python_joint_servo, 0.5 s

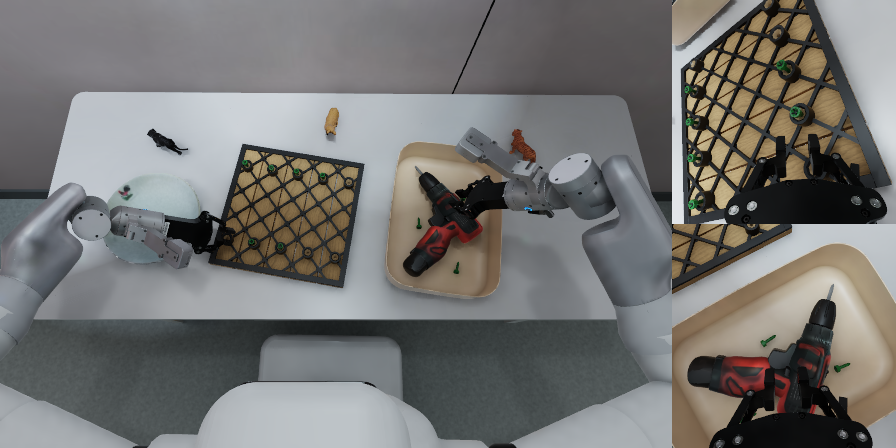R joints 48 68 -39 -105 27 61 61, 439 -267 172, 29 41 -87, 81 -58 0, 21. L joints -66 71 90 -83 -26 -41 -52, 388 221 76, 4 -81 -59, -81 33 -50, 20. Camera 138 -9 909, 32 -1 -95, 0 -100 1
right.servo_j([0.832, 1.188, -0.676, -1.828, 0.475, 1.058, 1.071])
right.gripper.move(0.021)
left.servo_j([-1.149, 1.232, 1.568, -1.455, -0.452, -0.712, -0.902])
left.gripper.move(0.020)

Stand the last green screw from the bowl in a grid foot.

right.gripper.move(0.020)
left.servo_j([-1.171, 1.315, 1.446, -1.516, 0.332, -1.019, -0.528])
